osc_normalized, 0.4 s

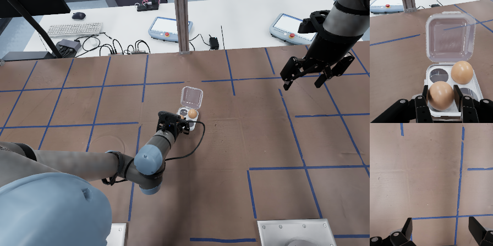R 512 -352 291, -14 -5 -99, -1 -100 6, 87. L 535 37 60, 74 -26 -62, -33 -94 0, 42. Camera 222 -14 694, 42 4 -91, -2 -100 -5

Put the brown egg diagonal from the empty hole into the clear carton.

[0.000, 0.000, 0.000, 0.000, 0.000, 0.000, -1.00, 0.001, -0.002, -0.001, 0.000, 0.000, 0.000, 0.15]
